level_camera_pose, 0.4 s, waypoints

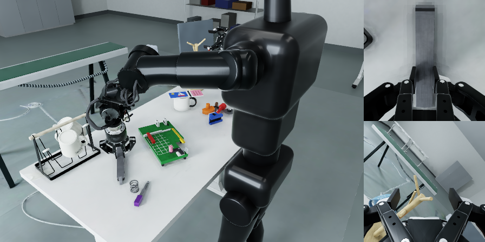R 127 390 1485, -89 2 45, 30 -72 63, 87. L -248 685 875, -5 96 26, 98 0 20, 26. Camera 704, 0 52 86, 100 0 0
R532597621411502545530428563087 L438671469495596526598500520026

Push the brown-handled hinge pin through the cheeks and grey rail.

R533602618409513539516425564036 L439661469495596526598500520000
